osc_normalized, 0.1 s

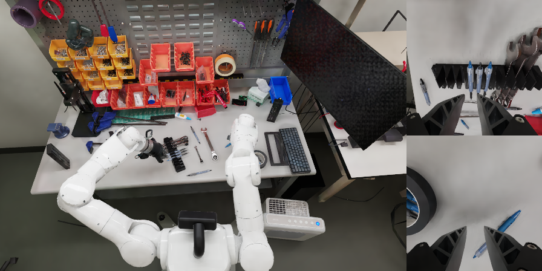R 570 -192 56, 19 -4 -98, 26 97 1, 23. L 472 206 93, 23 -44 -87, 89 47 0, 16. Camera -103 -26 1216, 53 3 -85, 6 -100 0

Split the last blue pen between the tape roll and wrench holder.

[0.030, 0.049, 0.000, 0.000, -0.015, -0.116, 0.43, 0.000, 0.000, 0.000, 0.000, 0.000, 0.000, 0.65]
